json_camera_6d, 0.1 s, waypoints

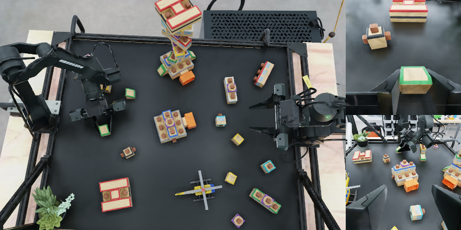R 236 9 790, -94 4 34, 7 -96 28, 57. L -242 52 951, 20 94 26, -97 23 -6, 31. Camera 959, 0 -28 -96
{"right": {"position": [0.236, 0.009, 0.790], "rotation": [-0.335, -0.288, -0.897, 0.065, -0.957, 0.282], "gripper": 0.057}, "left": {"position": [-0.242, 0.052, 0.951], "rotation": [0.117, 0.245, -0.963, -0.972, 0.227, -0.061], "gripper": 0.031}}

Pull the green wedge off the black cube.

{"right": {"position": [0.237, 0.009, 0.789], "rotation": [-0.336, -0.288, -0.897, 0.064, -0.957, 0.284], "gripper": 0.057}, "left": {"position": [-0.242, 0.053, 0.955], "rotation": [0.122, 0.242, -0.962, -0.972, 0.225, -0.067], "gripper": 0.000}}
